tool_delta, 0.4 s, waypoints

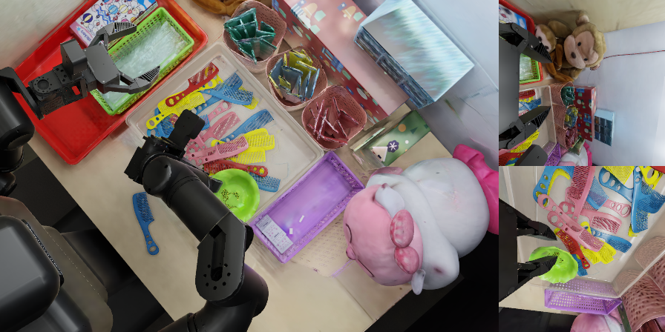R -92 1215 60, 46 88 -14, 75 -47 -47, 37. L -197 1036 332, 82 29 49, 51 -1 -86, 94. Camera 1262, 0 100 8, 100 0 0

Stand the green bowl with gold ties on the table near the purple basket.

R500499503500500501463
